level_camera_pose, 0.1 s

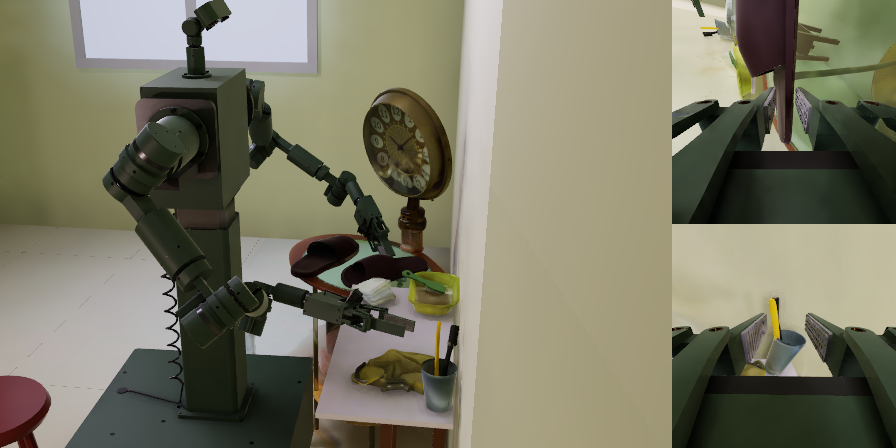R 141 741 1401, 89 5 -46, -43 -26 -86, 48. L 159 870 2101, 35 47 -81, -19 88 43, 25. Camera 908, 0 34 94, 100 0 0
R535685600589505454457474414048 L540718775535547419481588543025

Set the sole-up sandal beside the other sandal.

R535685600589505454457474414050 L538716778535547419481588543026
